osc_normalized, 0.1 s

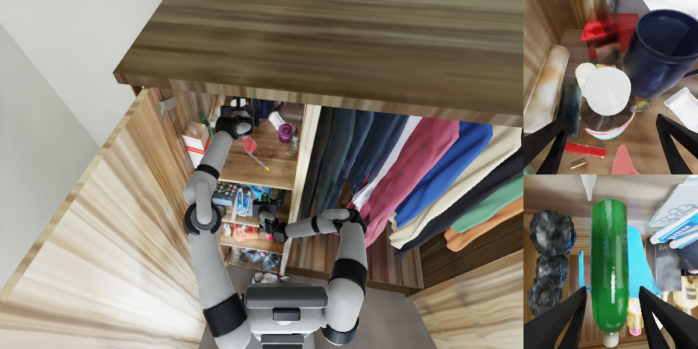R 491 45 -301, 86 0 -51, 1 100 1, 54. L 646 120 99, 82 -7 -57, -8 -100 -1, 88. Camera -107 44 860, 54 1 -84, -1 -100 -2

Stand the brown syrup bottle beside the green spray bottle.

[-0.029, 0.005, 0.034, -0.003, 0.004, 0.006, -0.23, 0.020, 0.001, -0.014, 0.000, 0.000, 0.000, -0.97]
